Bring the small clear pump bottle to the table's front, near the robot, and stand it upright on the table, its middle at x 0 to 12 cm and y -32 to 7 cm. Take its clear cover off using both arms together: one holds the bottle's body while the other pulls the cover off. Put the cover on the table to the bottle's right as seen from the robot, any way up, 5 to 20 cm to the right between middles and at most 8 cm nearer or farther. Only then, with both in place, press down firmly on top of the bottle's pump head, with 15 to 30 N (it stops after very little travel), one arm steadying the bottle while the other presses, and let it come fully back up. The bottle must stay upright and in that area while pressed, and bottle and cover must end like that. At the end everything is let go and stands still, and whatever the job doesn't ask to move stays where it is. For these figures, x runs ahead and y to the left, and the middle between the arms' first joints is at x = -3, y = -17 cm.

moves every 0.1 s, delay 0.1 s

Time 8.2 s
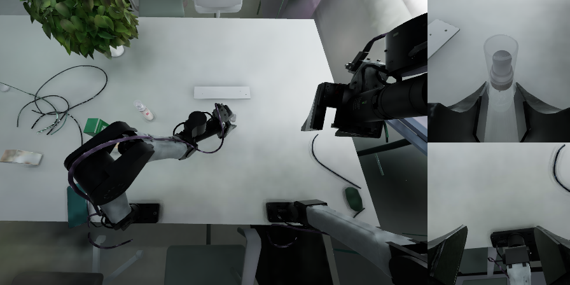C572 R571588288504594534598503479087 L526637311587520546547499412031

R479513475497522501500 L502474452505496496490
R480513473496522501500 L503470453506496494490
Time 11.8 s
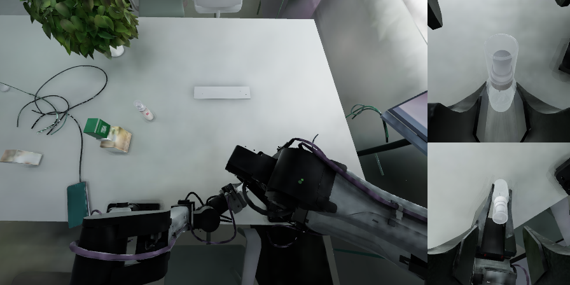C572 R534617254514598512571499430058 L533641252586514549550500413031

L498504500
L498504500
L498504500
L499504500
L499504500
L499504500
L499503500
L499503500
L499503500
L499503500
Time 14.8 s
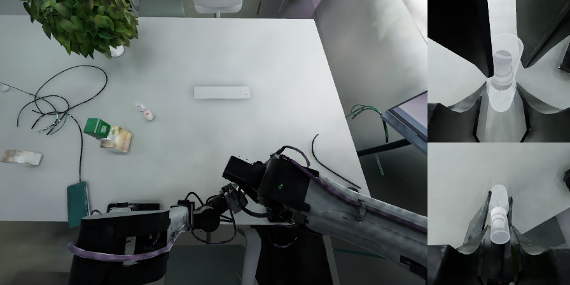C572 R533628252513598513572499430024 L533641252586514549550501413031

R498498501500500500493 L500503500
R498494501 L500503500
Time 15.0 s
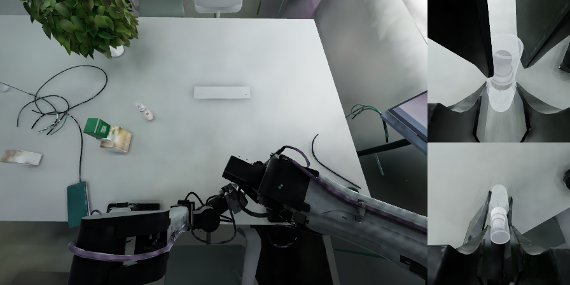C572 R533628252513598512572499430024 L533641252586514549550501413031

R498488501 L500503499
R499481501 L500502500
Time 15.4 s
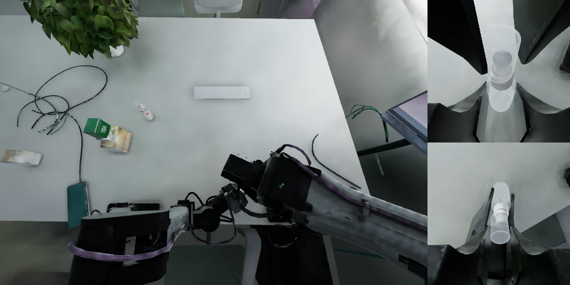C572 R532623252513598513572499430024 L533641253586514550550501413031

R502480499 L500503499
R502483499 L500503499
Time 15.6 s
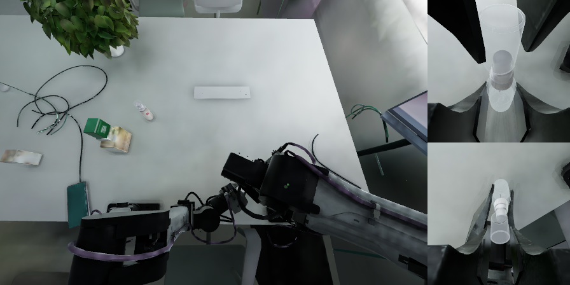C572 R531620253512598513572500430024 L533641253586514550550501413031

R503489499 L500502499
R505494498 L500502499
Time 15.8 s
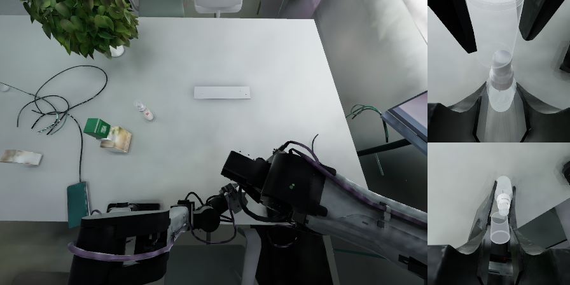C572 R531619253512598513572501430024 L533641253586514550550501413031

R505497498 L500503499
R504497498 L500502499
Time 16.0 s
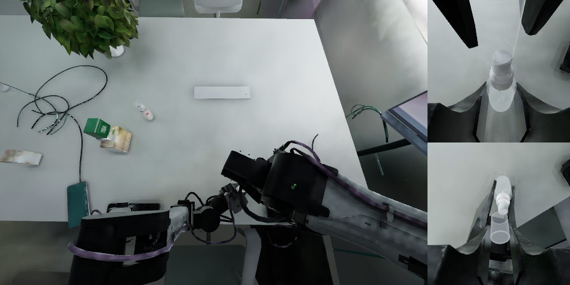C572 R531619253512598513572500430024 L533641253586514550550501413031

R503497498 L500503499
R503497499 L500503499
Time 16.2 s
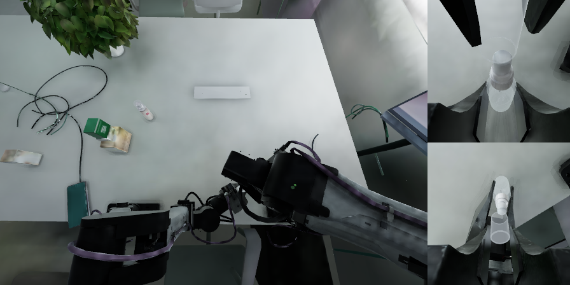C572 R532618252513598513572499430024 L533641253586514550550501413031

R502498499 L500503499
L500503499
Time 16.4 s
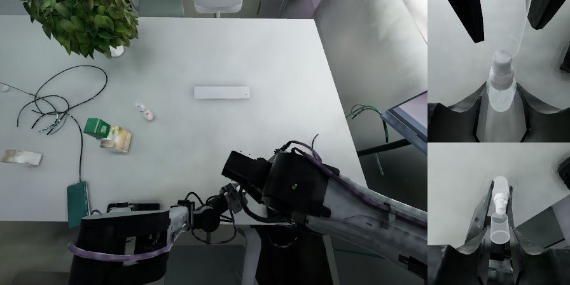C572 R532618252513598512572499430024 L533641253586514550550501413031

L500503499
L500503499
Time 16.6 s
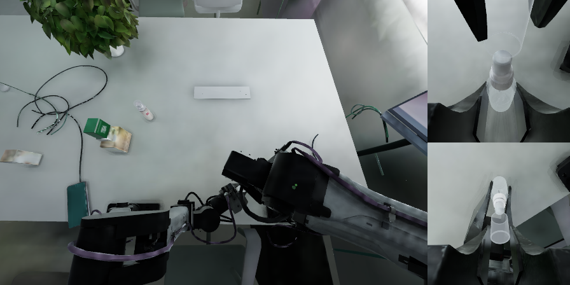C572 R532618252514598512572499430024 L533641253586514550550501413031

L500502499
L500502499
L500502499
R508499504501500500477 L500502499
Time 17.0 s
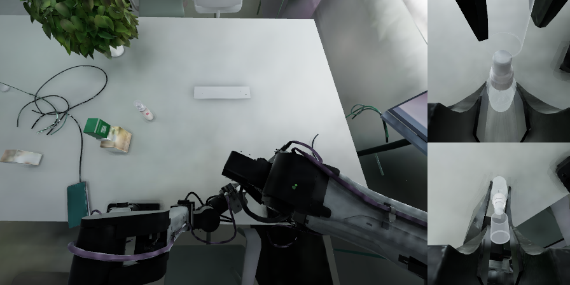C572 R532618252514598512572499430024 L533641253586514550550501413031

R517499508 L500502499
R531501514501500501490 L500502499
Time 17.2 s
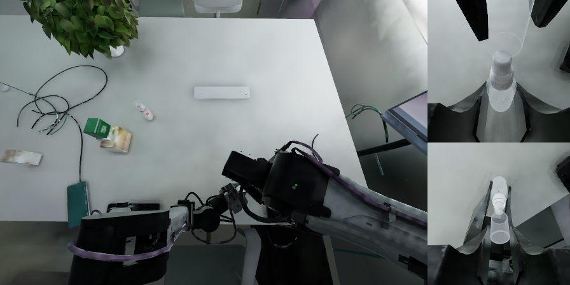C572 R533618253513598512571499430024 L533641253586514550550501413031

R543503518501499502490 L500503499
R545515519502497501490 L500503499
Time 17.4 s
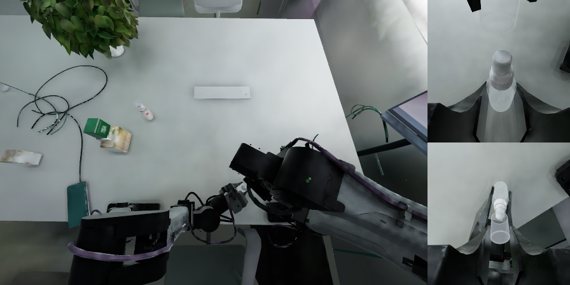C572 R539617256512598513568501427024 L533641253586514550550501413031

R539524519503494501490 L500502499
R524538516503492501490 L500502499
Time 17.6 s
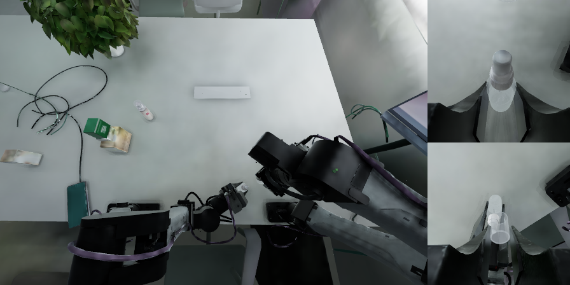C572 R547619258512599512567501426024 L533641253586514550550501413031

R513546514504492502490 L500503499
R502550511504493502490 L500502499
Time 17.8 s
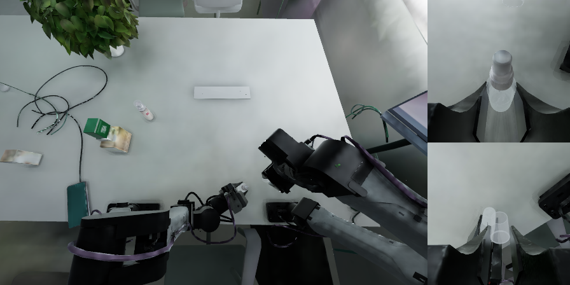C572 R552628259513599511569498428024 L533641253586514550550501413031

R496550511505495503490 L500502499
R493548511506496504490 L500503499
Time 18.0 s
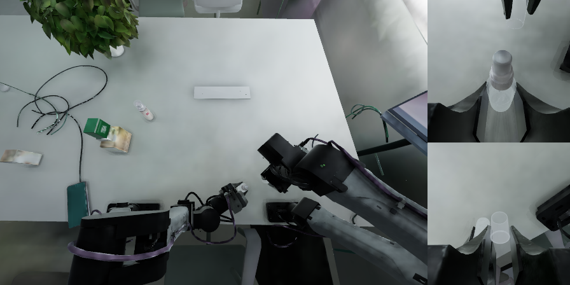C572 R552635259513599511570499429024 L533641253586514550550501413031

R494548511505497503490 L500503499
R497539508503498502490 L500502499
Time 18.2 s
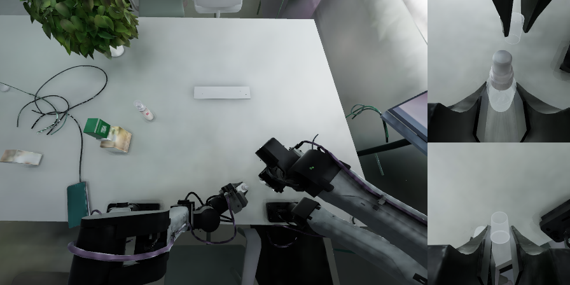C572 R552641259513599511571499429024 L533641253586515550550501413031

R499530505502498500490 L500502499
R500521504 L500503499
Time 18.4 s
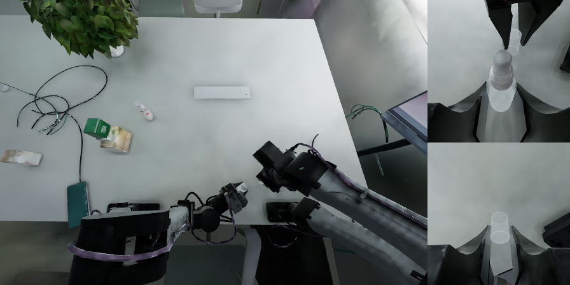C572 R552644259513599512571499430024 L533641253586515550550501413031

R502518501501499499490 L500502499
R503514500 L500502499
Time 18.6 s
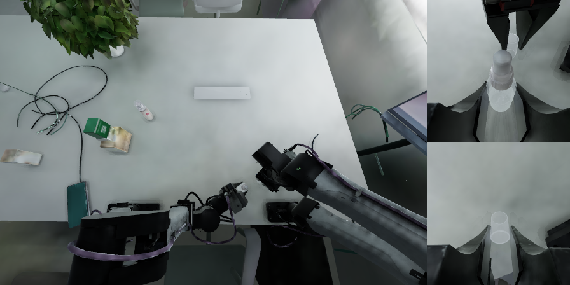C572 R552646259512599512571499430024 L533641253586515550550501413031

R502512501 L500502499
R502510501500499499534 L500502499
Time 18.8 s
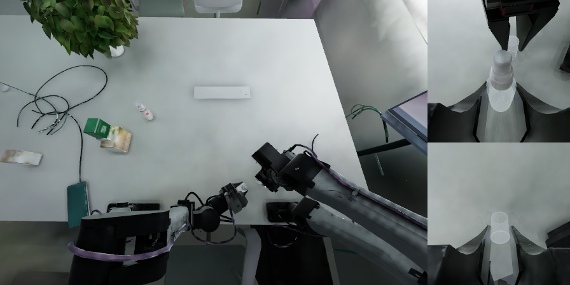C572 R552646259512599512571499430024 L533641253586515550550501413031

R503510501500499499534 L500503499
R503509501500499499530 L500502499
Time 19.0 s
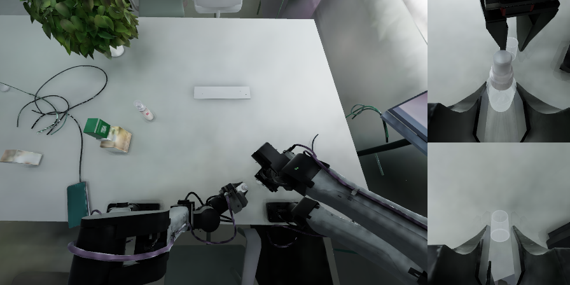C572 R552646259513599511571499430055 L533641253586515550550501413031

R503509501 L500502499
R503507500 L500503499
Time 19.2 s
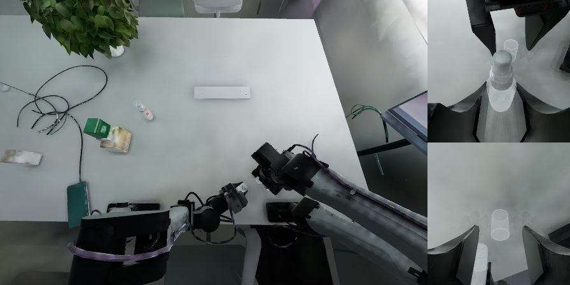C572 R552648259513599511571499430056 L533641253586515550550501413031

R502505501 L500502499
R501502502 L500502499
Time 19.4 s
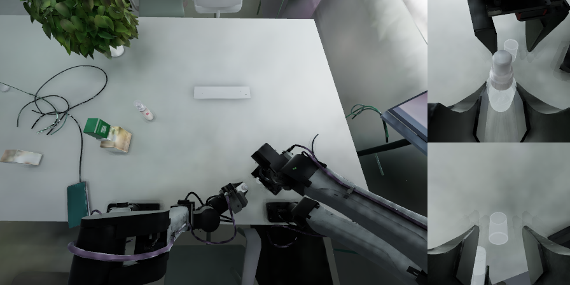C572 R552648259513599511572499430056 L533641253586515550550501413031

R505493497499500498500 L500503499
R510485490496500496500 L500502499
